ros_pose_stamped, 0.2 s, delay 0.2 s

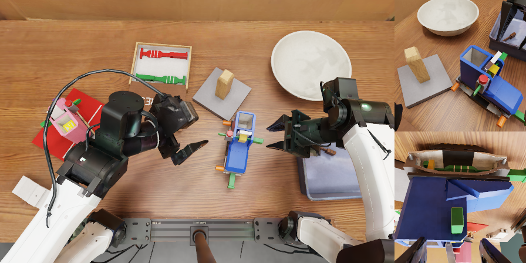R 236 -177 188, 11 57 -81, -98 17 0, 44. L 243 28 276, 40 -77 -50, -89 -46 0, 94. Camera 55 23 816, 30 -1 -95, 0 -100 1
right_pose: {position: {x: 0.2362, y: -0.1765, z: 0.1881}, orientation: {x: -0.612, y: 0.729, z: 0.195, w: 0.236}}
right_gripper: {position: 0.0442}
left_pose: {position: {x: 0.2432, y: 0.0283, z: 0.2758}, orientation: {x: 0.739, y: -0.450, z: 0.428, w: 0.260}}
left_gripper: {position: 0.0943}

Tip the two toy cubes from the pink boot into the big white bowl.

right_pose: {position: {x: 0.2366, y: -0.1766, z: 0.1887}, orientation: {x: -0.615, y: 0.727, z: 0.194, w: 0.238}}
right_gripper: {position: 0.0441}
left_pose: {position: {x: 0.2568, y: 0.1062, z: 0.2767}, orientation: {x: 0.845, y: -0.273, z: 0.432, w: 0.160}}
left_gripper: {position: 0.0951}
